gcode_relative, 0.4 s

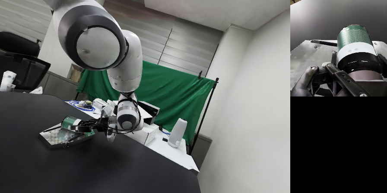R 605 31 53, -30 88 -38, 95 32 0, 64. Camera 81 -367 349, 98 22 -4, 21 -90 37

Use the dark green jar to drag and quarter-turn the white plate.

G91 G1 X0.3 Y-0.1 Z-0.1 A-0.2 B0.2 C0.0 S84.3
